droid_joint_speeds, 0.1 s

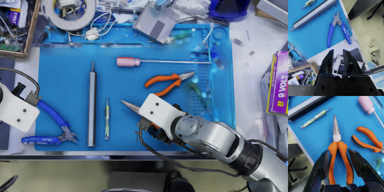R joints -52 -40 36 -24 60 78 0, 248 -37 26, 26 44 -86, 85 -52 -1, 47. L joints -103 89 -107 15 -25 -28 -77, 240 250 93, -13 -23 -97, -89 46 1, 21. Camera 141 5 847, 19 -1 -98, 4 -100 2

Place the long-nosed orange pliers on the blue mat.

[0.06, -0.04, 0.08, 0.02, -0.11, -0.10, 0.06, 0.95, 0.00, 0.00, 0.00, 0.00, 0.00, 0.00, 0.00, 0.73]
